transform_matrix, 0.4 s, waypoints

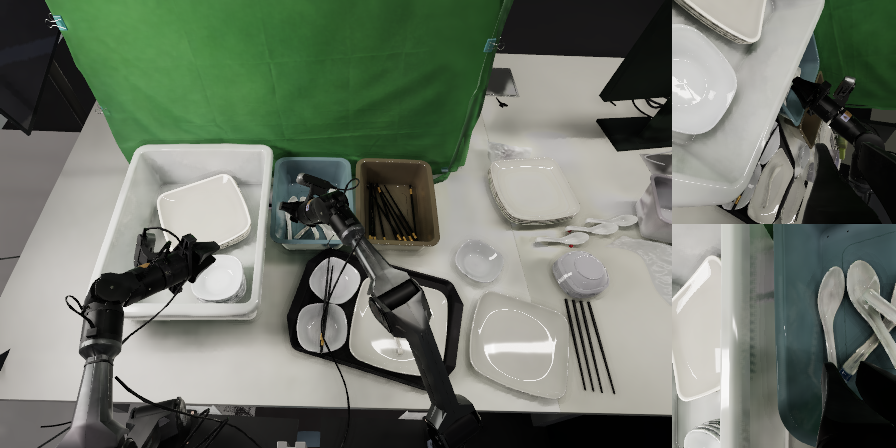R 509 58 115, 39 41 -82, 1 -89 -45, 23. L 298 219 280, 69 -50 -51, 37 -36 86, 29. Camera -115 -37 1039, 55 -1 -84, 3 -100 3
right matrix: 0.919 0.007 0.394 0.509 -0.170 -0.895 0.413 0.058 0.355 -0.447 -0.821 0.115; gripper: 0.023
left matrix: 0.615 0.373 0.695 0.298 0.787 -0.356 -0.504 0.219 0.059 0.857 -0.512 0.280; gripper: 0.029

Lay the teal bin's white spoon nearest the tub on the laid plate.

right matrix: 0.898 0.029 0.438 0.520 -0.185 -0.880 0.437 0.061 0.399 -0.473 -0.786 0.121; gripper: 0.024
left matrix: 0.616 0.373 0.694 0.298 0.786 -0.356 -0.506 0.219 0.059 0.857 -0.512 0.280; gripper: 0.030
